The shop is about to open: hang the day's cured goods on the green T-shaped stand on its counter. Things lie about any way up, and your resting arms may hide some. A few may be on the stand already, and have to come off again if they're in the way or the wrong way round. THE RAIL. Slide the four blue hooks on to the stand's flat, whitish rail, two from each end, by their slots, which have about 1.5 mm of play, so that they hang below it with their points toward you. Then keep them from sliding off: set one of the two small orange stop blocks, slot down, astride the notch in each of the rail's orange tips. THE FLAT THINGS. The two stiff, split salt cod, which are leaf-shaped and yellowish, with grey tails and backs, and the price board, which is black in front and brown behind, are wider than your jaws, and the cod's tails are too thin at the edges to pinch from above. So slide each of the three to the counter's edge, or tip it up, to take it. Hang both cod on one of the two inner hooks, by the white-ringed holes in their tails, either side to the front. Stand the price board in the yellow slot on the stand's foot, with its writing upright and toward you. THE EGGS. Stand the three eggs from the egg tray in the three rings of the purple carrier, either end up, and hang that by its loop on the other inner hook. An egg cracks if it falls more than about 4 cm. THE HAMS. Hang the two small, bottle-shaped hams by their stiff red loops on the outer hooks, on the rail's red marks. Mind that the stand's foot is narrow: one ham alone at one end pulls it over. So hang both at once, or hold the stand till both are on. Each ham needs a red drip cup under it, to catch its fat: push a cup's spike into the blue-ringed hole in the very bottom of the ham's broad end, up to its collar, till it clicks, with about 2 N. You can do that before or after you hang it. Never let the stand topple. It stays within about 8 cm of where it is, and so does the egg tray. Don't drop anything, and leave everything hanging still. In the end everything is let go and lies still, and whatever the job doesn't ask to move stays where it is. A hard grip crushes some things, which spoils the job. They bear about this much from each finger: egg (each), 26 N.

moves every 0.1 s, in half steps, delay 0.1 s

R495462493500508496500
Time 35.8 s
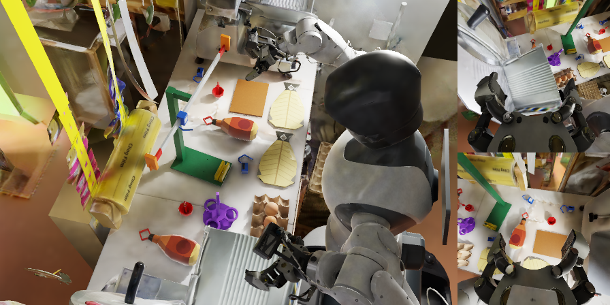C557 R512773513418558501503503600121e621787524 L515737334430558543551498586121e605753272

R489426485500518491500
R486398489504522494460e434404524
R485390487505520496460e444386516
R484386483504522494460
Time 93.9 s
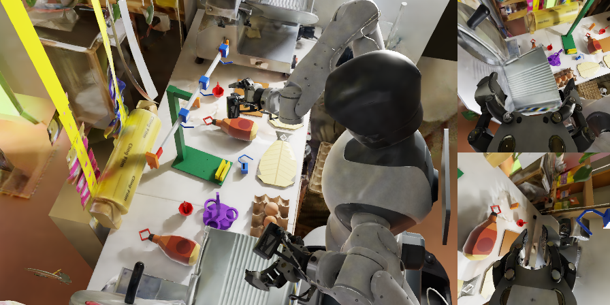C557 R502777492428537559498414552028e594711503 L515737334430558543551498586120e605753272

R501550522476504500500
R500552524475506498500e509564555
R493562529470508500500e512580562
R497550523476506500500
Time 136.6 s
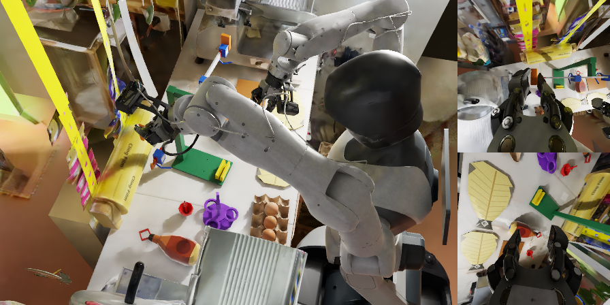C557 R524778464461585464414453480059e621718514 L449708398435571528540500592012e555692345

R523536547511506484500
R526544554511508480500e499474477
R515528535506506489500e500464470
R515528539508506488500
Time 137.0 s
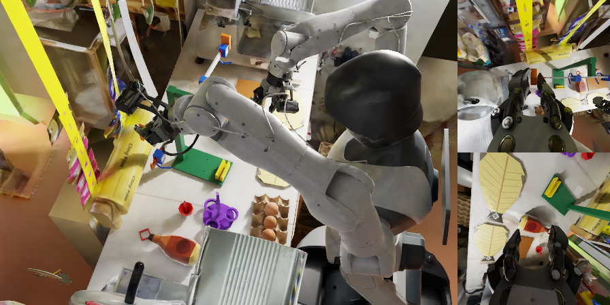C557 R528785472470591470409464481059e621714511 L449708398435571528540500592012e555692345

R523540547510508483500
R525548552511510480500e481470471
R517532534508506488500e483468466
R516530537510506487500
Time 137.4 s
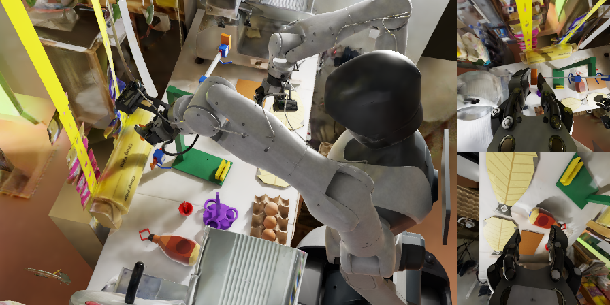C557 R532793481479595477405475484059e619709507 L449708398435571528540500592012e555692345

R520540546510508483500
R523550553511510480500
R517534534508506488500e470472461
R517532534506506489500e465466454
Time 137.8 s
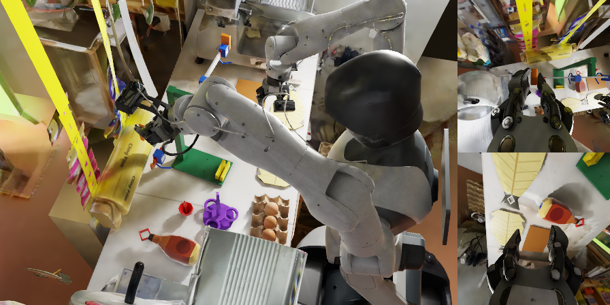C557 R536800488488598483402486487059e614706503 L449708398435571528540500592012e555692345

R524542551513510484500
R527550556511512480500
R516532532505506487500
R517532534506508489500e453486462
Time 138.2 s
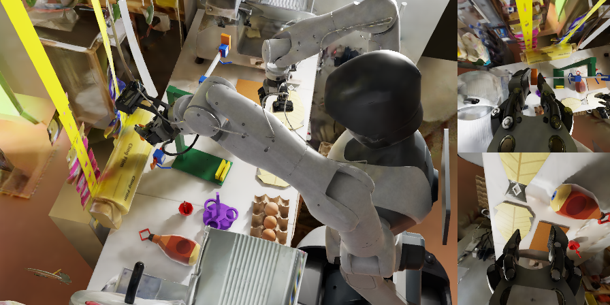C557 R540808497497599489400497493059e607703498 L449708398435571528540500592012e555692345

R522540545509510485500e440484452
R529544557514510481500
R518532536508506488500
R515526529505506491500e458500473
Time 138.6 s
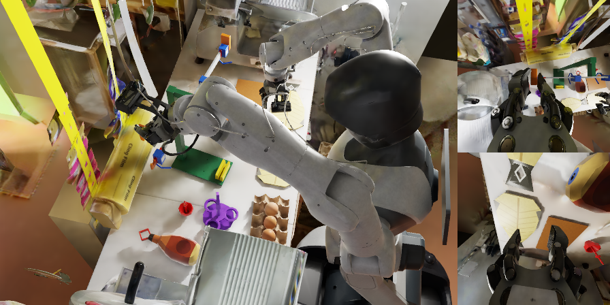C557 R544816505507600495400507499059e597702492 L449708398435571528540500592012e555692345

R515522529505506491500e452498464
R516520532507506491500
R510518524504504494500
R508514518502504495500e467504475
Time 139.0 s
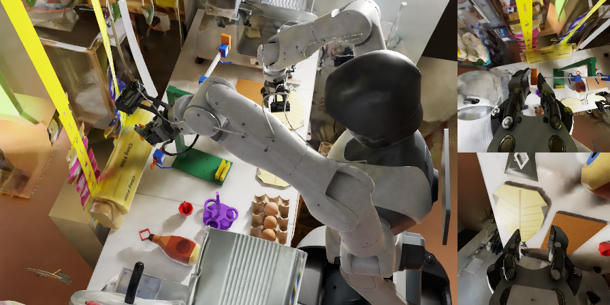C557 R546820510512599497401512503059e590702488 L449708398435571528540500592012e555692345

R507510517502504495500e464502468
R508508518507502495500
R506508513
R507508510501502497500
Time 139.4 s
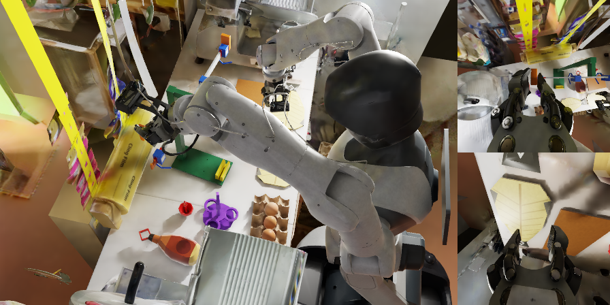C557 R548822512514599498401514505059e585703485 L449708398435571528540500592012e555692345

R507508510e472506475
R505506511501502497500e467506469
R505502511505500496500
R500500504
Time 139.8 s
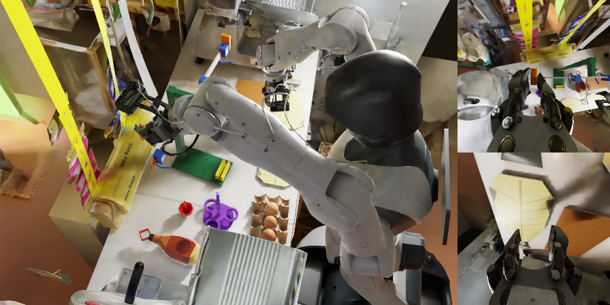C557 R549824514516599498401516506059e581704482 L449708398435571528540500592012e555692345

hold
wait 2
L498510496497500499490e498500496
L494540492494498501490e499500487
L492574491488496503490e500498474
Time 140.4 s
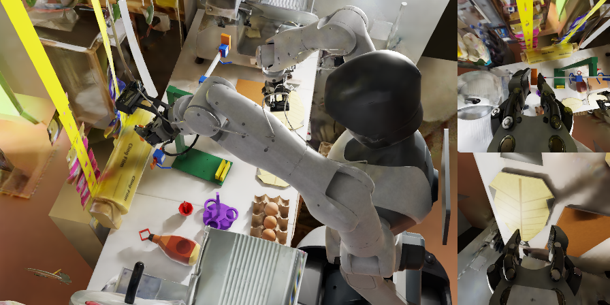C557 R549824514516599499401516506059e581704481 L449710398435571527540502592012e555692344

L500592496483498505490e501500467
L511584506482504508490e501500467
L516566513484506509490e502500471
L514540511490506507490e502500480
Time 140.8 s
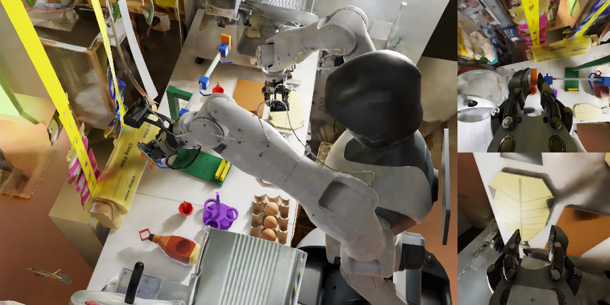C557 R549824514516599499401516506059e581704481 L448726397430569517538515591012e555691339

L509516507497504503490e502500488
hold
hold
hold
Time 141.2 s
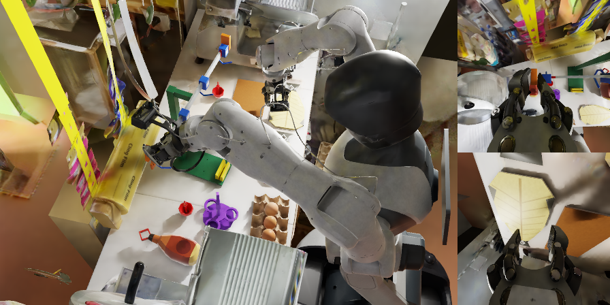C557 R549824514516599499401516506059e581704481 L449730398429568517540519590012e555691336

hold
L499502498499500498490
L499506498496500495490
L500508500
L498510501
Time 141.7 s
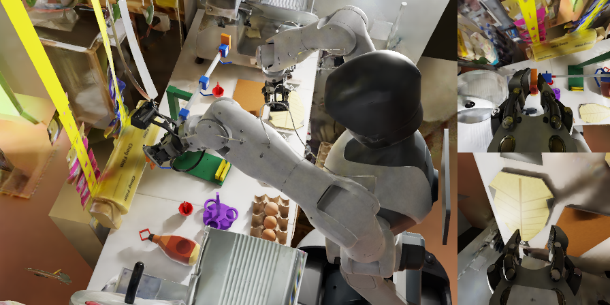C557 R549824514516599499401516506059e581704481 L449730398430570516540519590012e555692337

L497512499
L499514498
L499510498
L499510498
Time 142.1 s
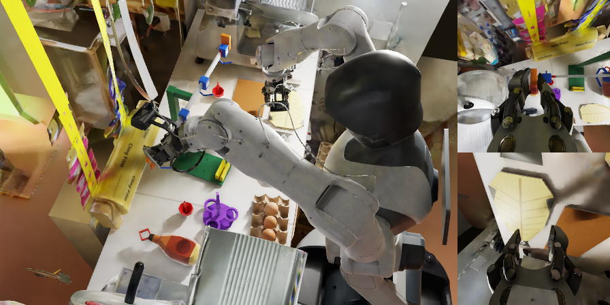C557 R549824514516599499401516506059e581704481 L449732398430570516540520589012e554692337

L499512498
L499514498
L499510498
L499510498
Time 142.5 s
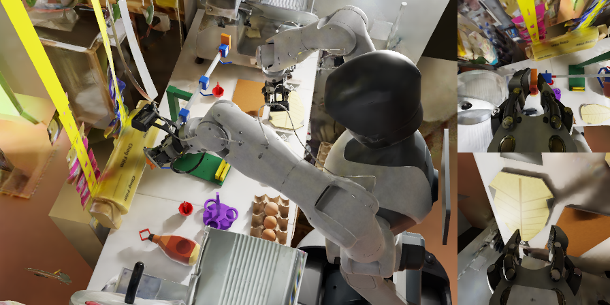C557 R549824514516599499401516506059e581704481 L449733398430570516540520589012e554692337

L499512498
L499514498
L499512498
L501508502
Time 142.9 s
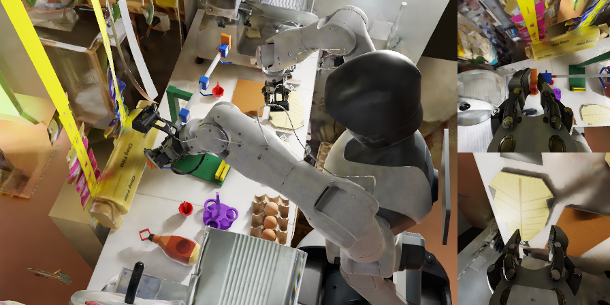C557 R549824514516599499401516506059e581704481 L449735398430570516540520589012e554692336

L502506506
L503508507
L504508509
L502508504508500494490
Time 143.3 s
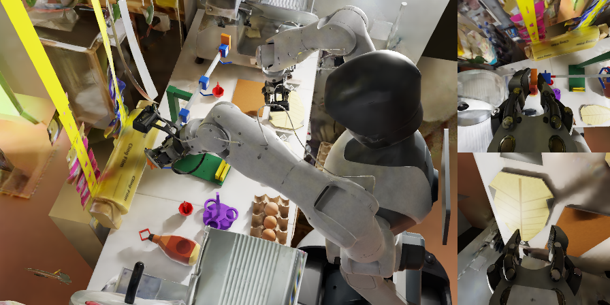C557 R549824514516599499401516506059e581704481 L450735398430570516540519590012e554692336

L500508500518500490490
L498508496515500494490
L499506498513502494490
L499508498518502492490
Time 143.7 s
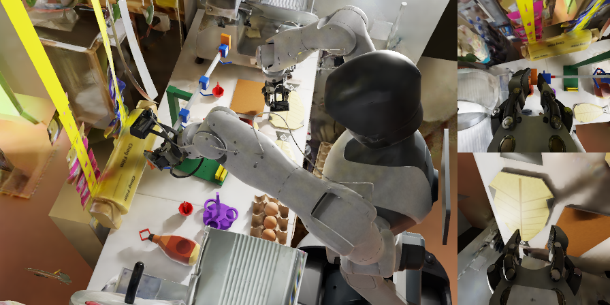C557 R549824514516599499401516506059e581704481 L450736398433571523540508591012e552693332

L498506496515500494490
L499506498
L501504502
hold
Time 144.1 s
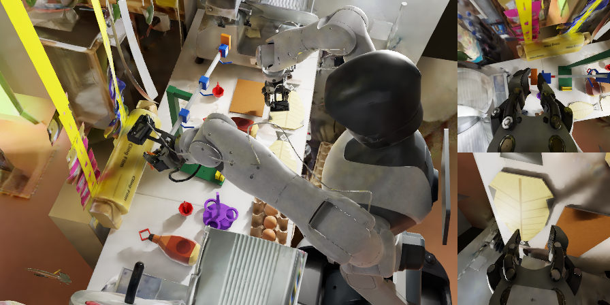C557 R549824514516599499401516506059e581704481 L449737398435571528540502591012e551694330

hold
hold
L501502502499500498514
L500502500499500498511
L498500501500500500509
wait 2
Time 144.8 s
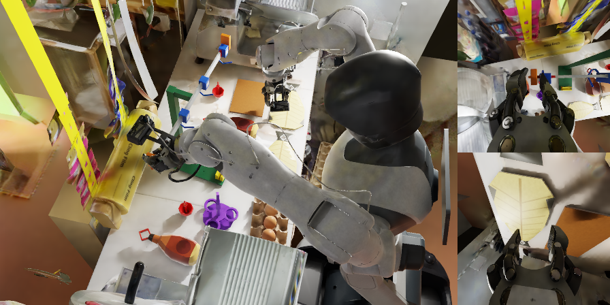C557 R549824514516599499401516506059e581704481 L449737398435571527540501591022e552694330

hold
L522474490
L546450480
L533456486
L511484495
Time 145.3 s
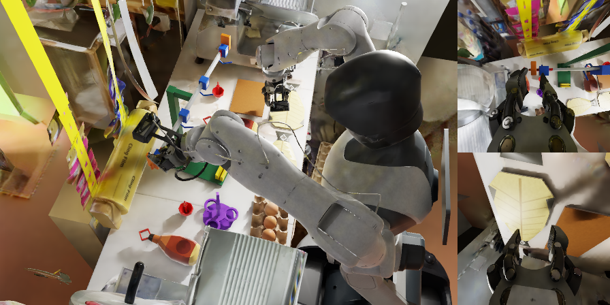C557 R549824514516599499401516506059e581704481 L454732396435571528541501591022e555693328

hold
hold
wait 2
L501498493498500501500e507498497
L507492475493500505500e523492492
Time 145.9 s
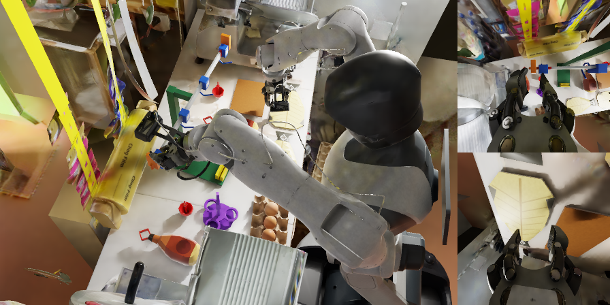C557 R549824514516599499401516506059e581704481 L455731395435571527540502591022e558691326

L515486450489500509500e548484486
L524478424489500514500e573480477
L533476401489498514500e592482471
L546480384490496513500e607488466
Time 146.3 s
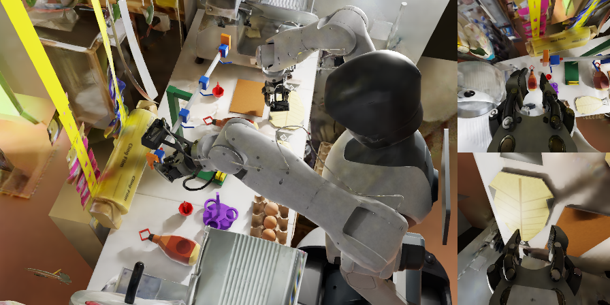C557 R549824514516599499401516506059e581704481 L459728384431569523541511591022e567689324

L556486373494496511500e617498464
L568494370500496509500e625508461
L575504378506494508500e622522460
L578516394511496506500e618534461
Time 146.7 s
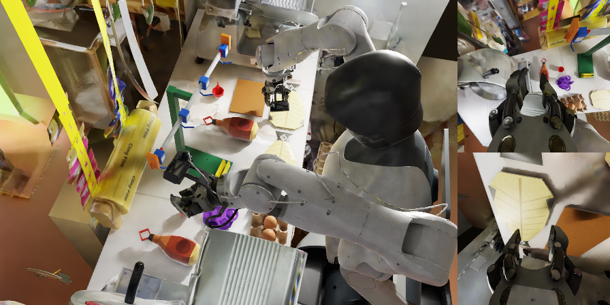C557 R549824514516599499401516506059e581704481 L471727359426564520538516591022e590690316

L579524415517498504500e607542464
L572526436519500503500e594546470
L563526459519502503500e577544475
L546522476517502504500e556538482
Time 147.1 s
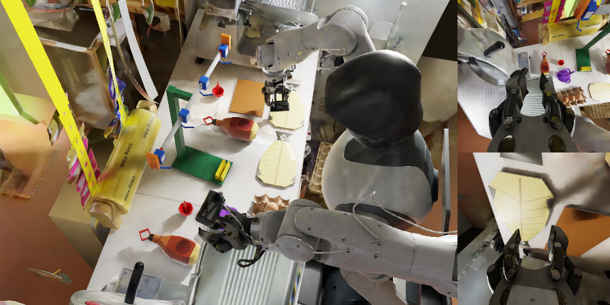C557 R549824514516599499401516506059e581704481 L486732344425560527538506592022e610697309

L528512488512502502500e533524490
L511504495e514510496
hold
hold
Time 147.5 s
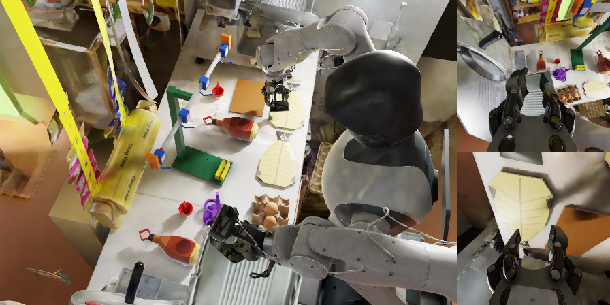C557 R549824514516599499401516506059e580705481 L491734342425557532539500592022e616701307

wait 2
R502528499
R504554498
R507550497
R507534495
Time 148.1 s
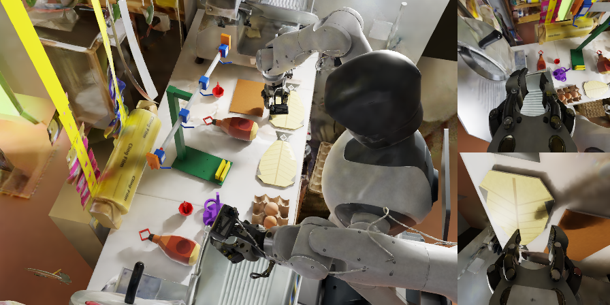C557 R549831515516599499401516506059e578707482 L491734342425557532539500592022e616702307

R508518494
R512510493e492502491
R524506490e499494487
R535502489
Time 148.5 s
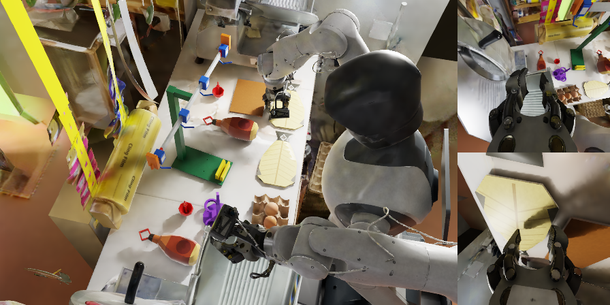C557 R550833514515599499401515505059e576708482 L491734342425557532539500592022e616701307

R546502484
R549502483
R545500483
R541500484
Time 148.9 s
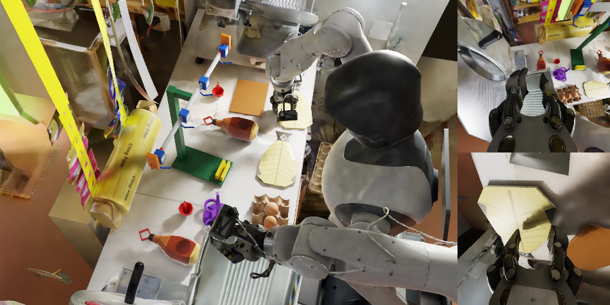C557 R558833511516599499401516505060e579706481 L491734342425557532539500592022e616701307

R537500486
R537500486499498498500
R522454490
R509408496
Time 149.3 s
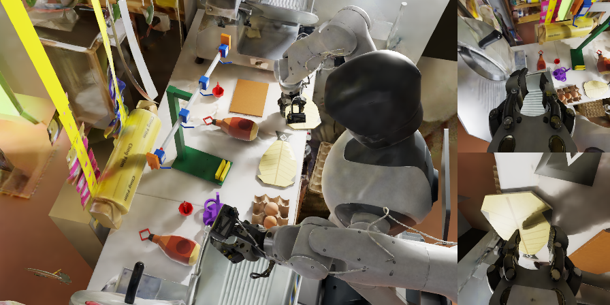C557 R565832508517599498402517505060e582703479 L491734342425557532539500592022e616701307

R495434504
R495478504
hold
hold
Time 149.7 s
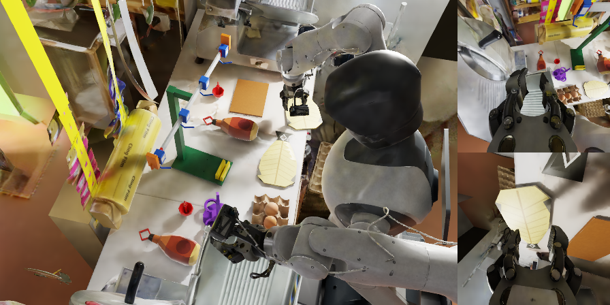C557 R565822508516599499401516505060e589698475 L491734342425557532539500592022e616701307

hold
R498502496498502501500e505500507
R489506485493504505500e513502525
R473512468485506511500e528504549
R459512450479508516500e541510569
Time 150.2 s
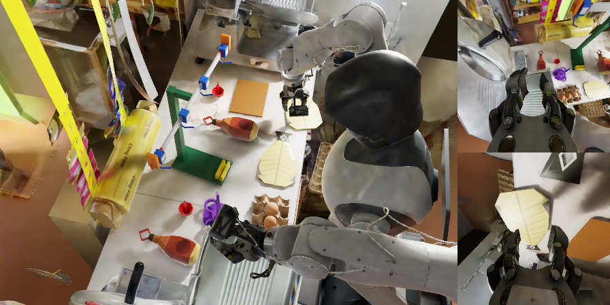C557 R564823506514599496401515506060e591698479 L491734342425557532539500592022e616701307

R445506439472510521500e555518585
R434496428467510523500e564530597
R427484423465510524500e571542602
R423468418462510528500e574556601
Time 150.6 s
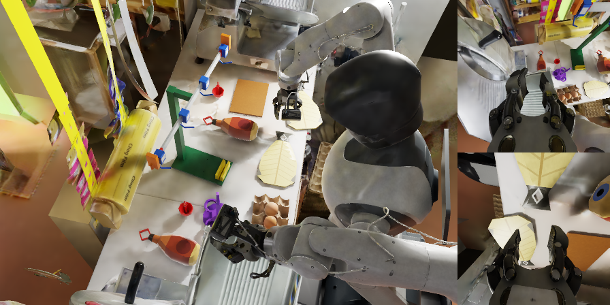C557 R554824494501597476401504512060e602703495 L491734342425557532539500592022e616702307

R424452420460510528500e576566594
R429440428462508528500e572576584
R436432438464506529500e564580572
R445430450467506525500e554578559
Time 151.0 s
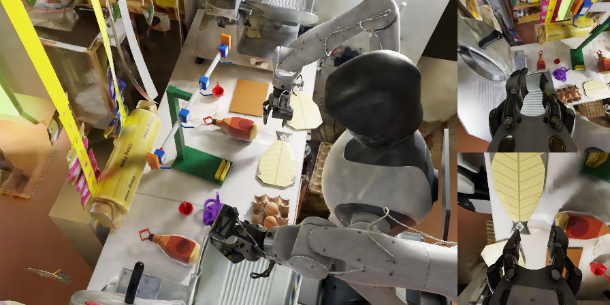C557 R540814479482586453402490519060e616715512 L491734342425557532539500592022e616702307

R455434463474504520500e542570545
R467446475481502517500e531556530
R480466485488502512500e519536518
R491484493493502505500e508516508
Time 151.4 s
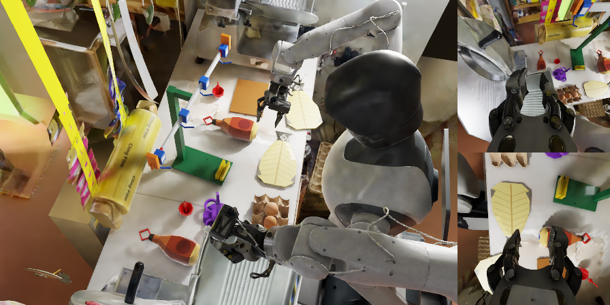C557 R533803472471575440405482524060e623727520 L491734342425557532539500592022e616702307

R497494497
hold
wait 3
R498498496e499506503
R497502488491502500500e498518510
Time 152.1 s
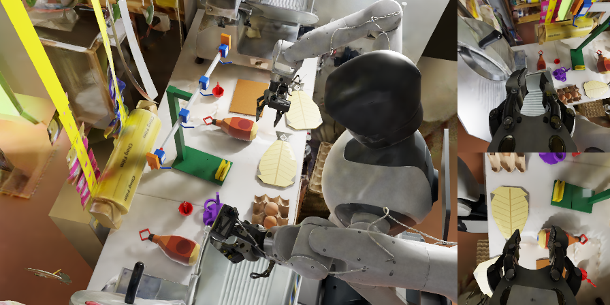C557 R532802472469573439405481525060e624730522 L491734342425557532539500592022e616702307

R498508475481504495500e495536518
R496512467472508490500e495556524
R497512462465512489500e500574526
R499512463457516486500e509588525
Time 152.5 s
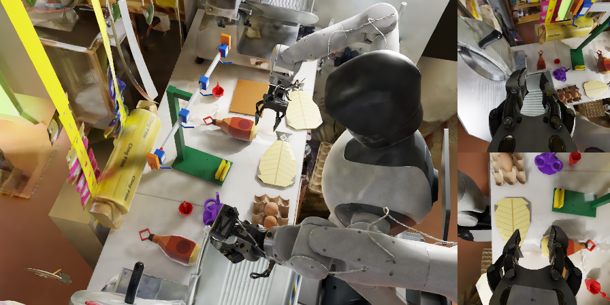C557 R531803466469563428406491532060e625740525 L491734342425557532539500592022e616702307

R501510473452520484500e520600520
R503512488449526479500e535608511
R509512505446532476500e554610498
R516516528446536476500e574606485
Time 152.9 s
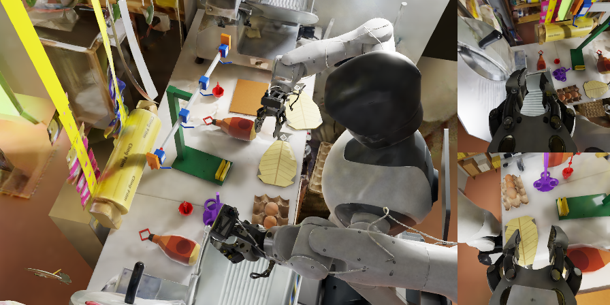C557 R532804462465543417412515545060e629757528 L491734342425557532539500592022e616702307

R527522552445540474500e591594469
R541526574448544470500e605578454
R556534593452548471500e617556438
R573538608457550471500e620530426
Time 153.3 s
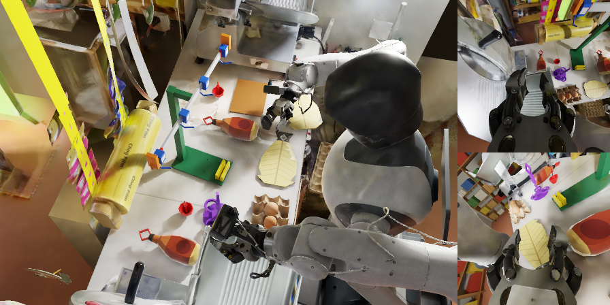C557 R539808475444517419436553556060e650774519 L491734342425557532539500592022e616702307

R593540614463550470500e620504415
R611534615472550471500e615480408
R622526610479548472500e603458405
R629514601484546474500e586442408
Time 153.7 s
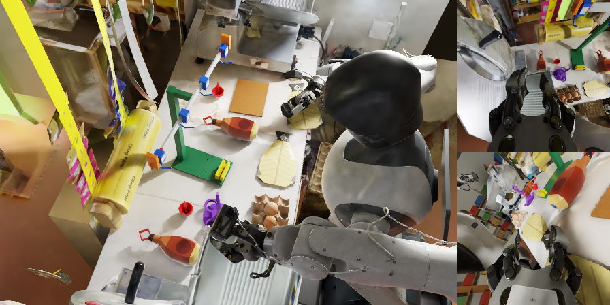C557 R557813495424513436464574557060e669775505 L491734342425557532539500592022e616702307

R629504590490542476500e570434411
R622494575497536477500e553432420
R607486560500528480500e538434431
R587482545502522484500e524442444
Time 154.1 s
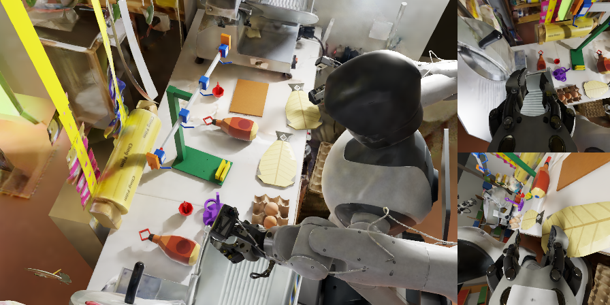C557 R581812512413522457491581558060e683763488 L491734342425557532539500592022e616702307

R564486531502516488500e515454459
R538492518501510493500e507472475
R517498508500504496500e504488489
R505500502
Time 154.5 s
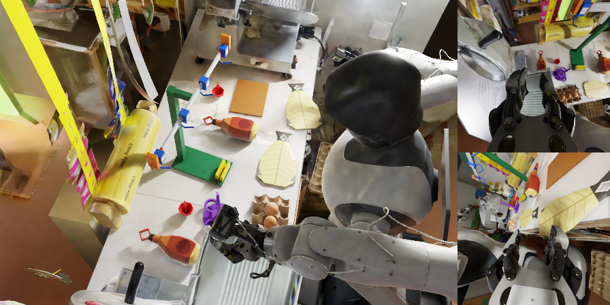C557 R592809517410528465502581558060e686755481 L491734342425557532539500592022e616702307

hold
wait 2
R508508503494508501500e504510489
R522532506477524503500e512538467
R535566500456540508500e516574443
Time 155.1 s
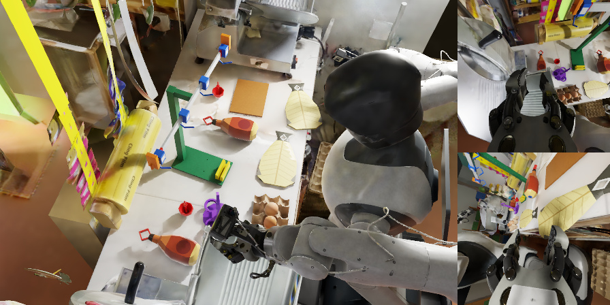C557 R593811518409527468505583555060e686758478 L491734342425557532539500592022e616702307

R531592482437546516500e511600425
R513600459432542523500e501610423
R491588445438532523500e490600432
R483556455458518518500e489568455
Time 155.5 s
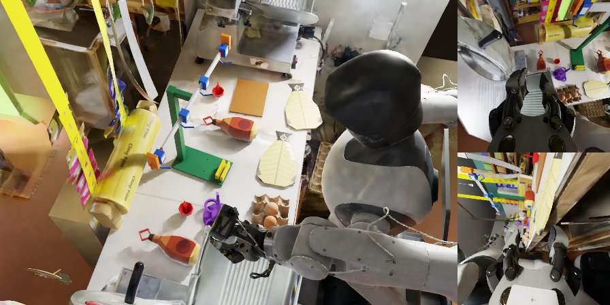C557 R598831512401505491505600508060e688775465 L491734342425557532539500592022e616702307

R489522479482506510500e492532482
R496506495
hold
hold
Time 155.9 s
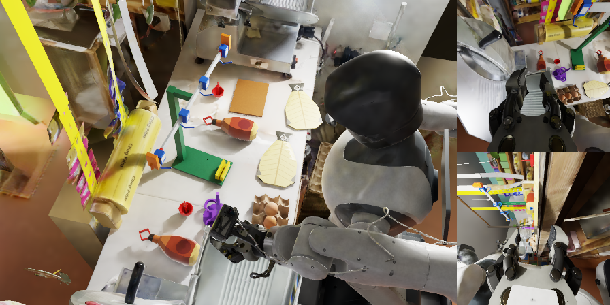C557 R596833510400501494501600500060e687782461 L491734342425557532539500592022e616702307

hold
R477502497500500500476
R455502496498500501476
R442498492498498501485
R444498492
